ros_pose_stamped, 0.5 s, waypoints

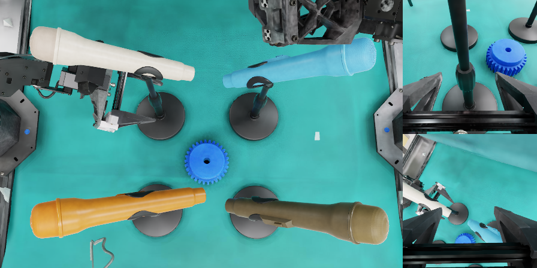R 72 -81 438, 52 48 -70, 44 -86 -26, 69. L 41 105 126, -13 -91 -40, -99 14 0, 70. Camera -161 5 798, 20 1 -98, 1 -100 -1
right_pose: {position: {x: 0.0722, y: -0.0813, z: 0.4376}, orientation: {x: -0.907, y: -0.172, z: -0.326, w: 0.204}}
right_gripper: {position: 0.0695}
left_pose: {position: {x: 0.0407, y: 0.1048, z: 0.1258}, orientation: {x: 0.549, y: -0.632, z: 0.357, w: 0.415}}
left_gripper: {position: 0.0696}

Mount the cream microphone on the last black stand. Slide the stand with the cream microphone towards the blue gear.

right_pose: {position: {x: 0.0723, y: -0.0817, z: 0.4376}, orientation: {x: -0.906, y: -0.177, z: -0.326, w: 0.203}}
right_gripper: {position: 0.0702}
left_pose: {position: {x: 0.0492, y: 0.1509, z: 0.1271}, orientation: {x: 0.554, y: -0.627, z: 0.359, w: 0.414}}
left_gripper: {position: 0.0702}
